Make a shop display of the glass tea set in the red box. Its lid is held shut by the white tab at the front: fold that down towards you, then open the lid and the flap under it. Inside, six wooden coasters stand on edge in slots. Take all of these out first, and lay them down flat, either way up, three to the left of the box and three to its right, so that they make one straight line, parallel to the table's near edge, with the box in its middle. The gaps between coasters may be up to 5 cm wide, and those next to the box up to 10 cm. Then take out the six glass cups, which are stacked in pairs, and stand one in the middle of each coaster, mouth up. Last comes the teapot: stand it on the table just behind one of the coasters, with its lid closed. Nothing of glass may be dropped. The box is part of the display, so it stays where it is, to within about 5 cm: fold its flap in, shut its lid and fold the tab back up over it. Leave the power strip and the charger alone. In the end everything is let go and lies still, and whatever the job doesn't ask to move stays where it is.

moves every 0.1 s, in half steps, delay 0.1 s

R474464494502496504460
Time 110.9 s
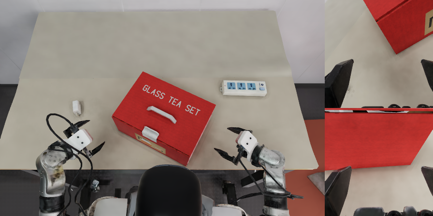C564 R550692315430543557560492580082e575679244 L445685319551552568556540427083e427677245

R447426488505494508460
R425400481505490510460
R418396478503490510460
R421412481501492508464
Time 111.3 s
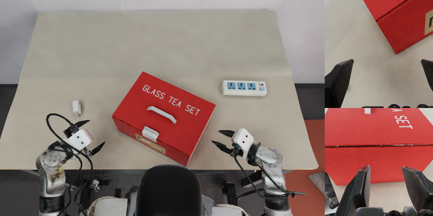C564 R540678313426538555557492582020e577677247 L445685319551552568556540427083e427677245

R427432481496492506481
R429460489490494501500
R429478495484494495500
R428502505479496491500
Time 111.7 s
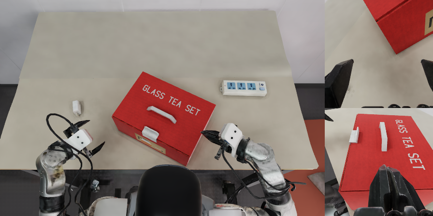C564 R528667312424537553554492584000e578674256 L445685319551552568556540427083e427677245

R431518513477498490500
R431528521477498490500
R436528526479500489500
R438528528481500487500e465474571
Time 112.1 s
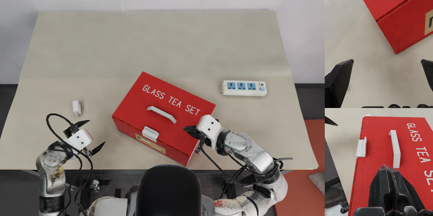C564 R515667315424544548552496585000e574670272 L445685319551552568556540427083e427677245

R440526530483500487500e466470560
R461520521487500493500
R463518519490500495500
R463512521494502494500
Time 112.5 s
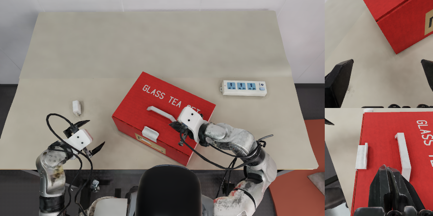C564 R506670320427553544551499586000e568666283 L445685319551552568556540427083e427677245

R459508523495500492500
R477508516496500494500e487480519
R485510513495502492500e493478513
R483510511496502494500
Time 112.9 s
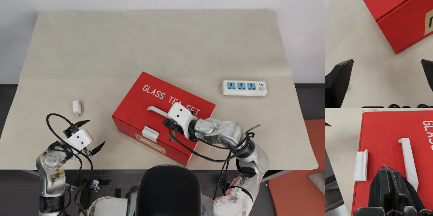C564 R500672323429557542552500586000e563665287 L445685319551552568556540427083e427677245

R478508506496498494500
R482506505
R484504507498500494500
R485504509500500494500
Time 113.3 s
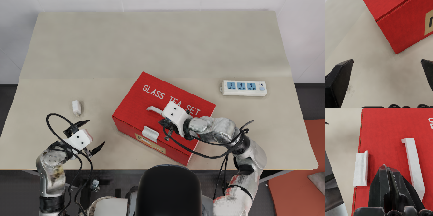C564 R497675323431560540551501586000e562663289 L445685319551552568556540427083e427677245

R487504509500500494500
R490504507e495484508
R494498506e500482504
R494494504
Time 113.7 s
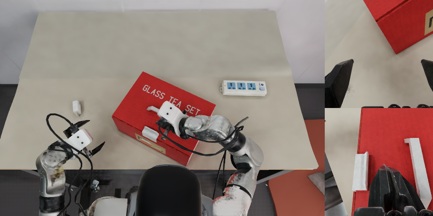C564 R495677324433563539551501586000e560663291 L445685319551552568556540427083e427677245

R494492502
R496490504
R496490502
R498490504
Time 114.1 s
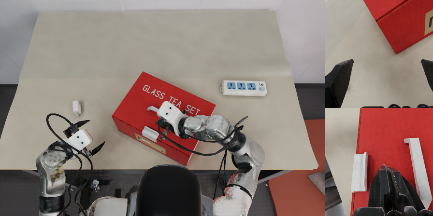C564 R495677324433563540551500586000e560662291 L445685319551552568556540427083e427677245

R498492502
R498494502
hold
hold
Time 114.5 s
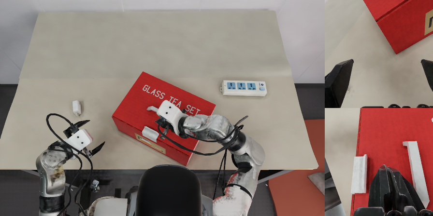C564 R495676325433562540551500586000e560662291 L445685319551552568556540427083e427677245

hold
R495518492
R491538485498502500500
R491536483
R491520483502498498500
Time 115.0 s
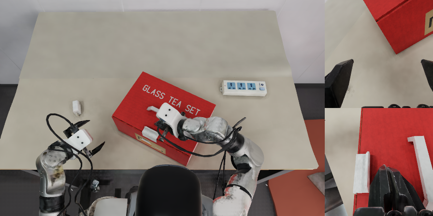C564 R494679323433563539552502585000e560664291 L445685319551552568556540427083e427677245

R482502467502492496500
R472496450498486496500
R470500438496480496500
R470506436496478496500
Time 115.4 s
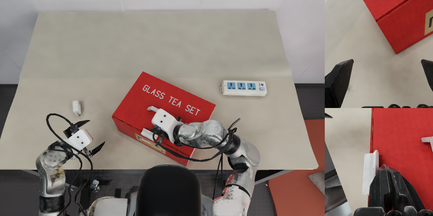C564 R491679318432563538549500587000e558665291 L445685319551552568556540427083e427677245

R472522440498480494500
R472534442498480494500
R483532459498486496500
R492526476500492496500
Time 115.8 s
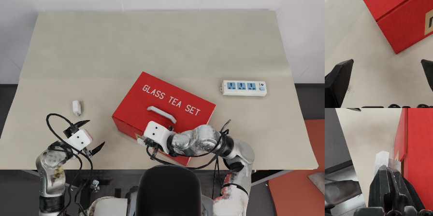C564 R485682309429565529538501592000e555666292 L445685319551552568556540427083e427677245

R507486510506498504500
R514452529509500511500
R526448550513506513536
R530464560513512511536
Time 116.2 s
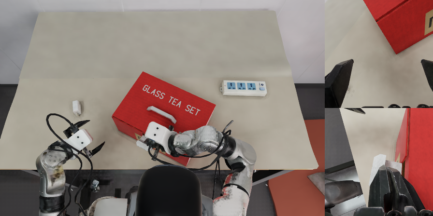C564 R486678310427562529536499593005e557666292 L445685319551552568556540427083e427677245

R537480568513516507526
R539486567510518505507
R527492546506512504500
R523490541504508502500
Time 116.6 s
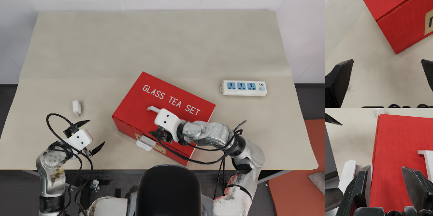C564 R492674320427556539544495590035e561664290 L445685319551552568556540427083e427677245

R525490538504506502500
R527488540504508502500
R518492529504506502500
R514498525
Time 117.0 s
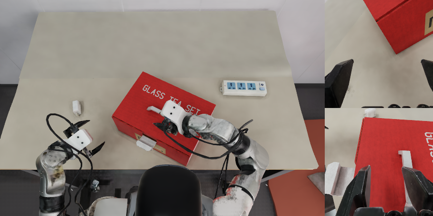C564 R496672326427554542547494588035e563662289 L445685319551552568556540427083e427677245

R514500523504504502500
R514504523504504500500
R513504519504504502500
R513508517
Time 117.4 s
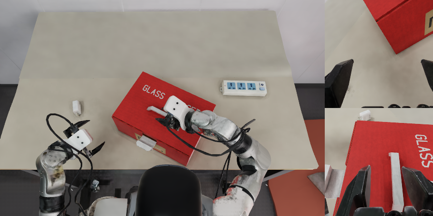C564 R497671329427552544548493588035e564662288 L445685319551552568556540427083e427677245

R513506519502504500500
R513508519502504500500
R511506513
R507506508
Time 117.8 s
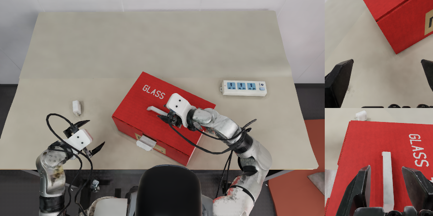C564 R499672332427551546549493587035e564662288 L445685319551552568556540427083e427677245

R504506504
R504506502
R504506502
R504506502
R504504502
hold
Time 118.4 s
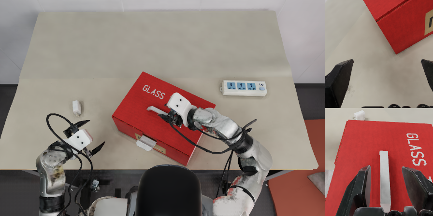C564 R500672333428551546550493586035e564662288 L445685319551552568556540427083e427677245

hold
hold
hold
R500522500 L510490499504500494460
R500544500 L522478498507502487460
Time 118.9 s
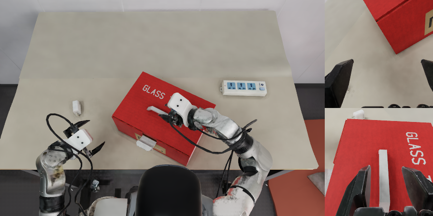C564 R500673333428551546550493586036e565663287 L445685319551552568556540427075e428677245

R498540498502500500491 L530470498511502483460
R496524498502498500491 L532470498513502483460
R494508498502498500475 L532478500513502483464
R496506498502500500479 L532482500513502483481
